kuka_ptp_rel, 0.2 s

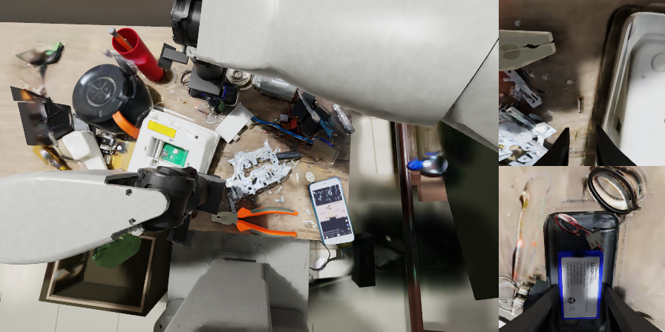R joints -67 -18 103 74 -41 -54 29, 568 76 26, 3 13 -99, 99 -16 0, 41. L joints 44 45 -90 -120 -53 -21 78, 317 62 52, 5 -1 -100, 20 98 0, 21. Camera 328 -53 514, 10 5 -99, 7 -100 -4

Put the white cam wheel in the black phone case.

R: PTP_REL {A1 -0.55, A2 -0.17, A3 0.26, A4 0.48, A5 -0.71, A6 -0.14, A7 -0.30}
R: GRIP(50.0)
L: GRIP(22.3)
